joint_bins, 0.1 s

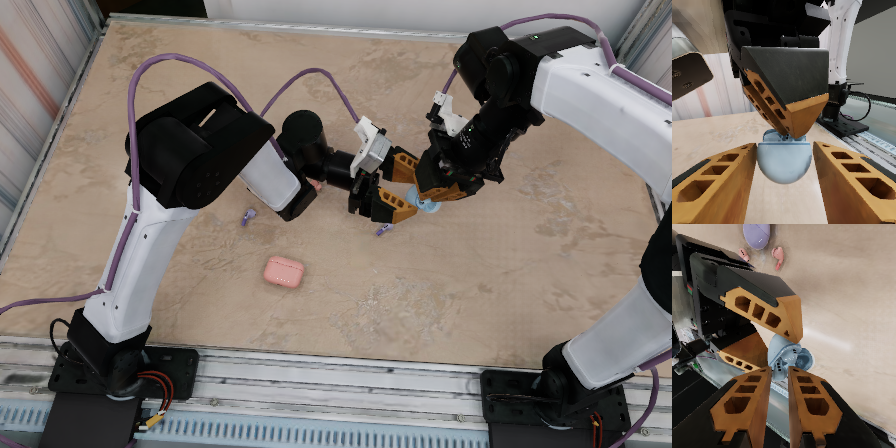R joints 24 96 78 -70 -26 14, 249 -114 147, -15 41 -90, 14 -89 -43, 14. L joints -37 133 60 85 71 -13, 262 -97 126, -32 -94 5, -95 33 2, 49. Camera -125 8 716, 48 1 -87, 6 -100 2

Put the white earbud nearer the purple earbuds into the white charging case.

128 128 128 128 128 127 34 128 128 128 128 128 128 124
